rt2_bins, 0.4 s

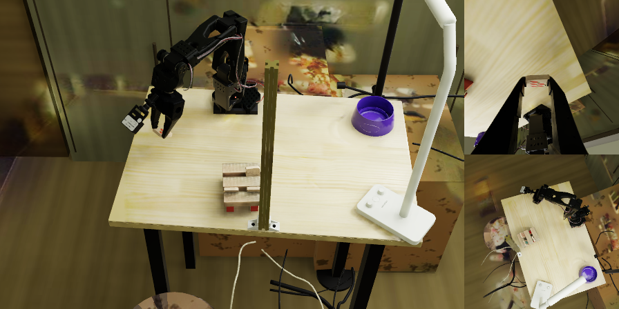R 149 -151 80, 20 -21 -96, -71 -70 0, 23. Camera 1051 28 991, -67 -2 -74, -3 100 -1

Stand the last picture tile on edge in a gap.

0 160 166 133 73 74 196 215
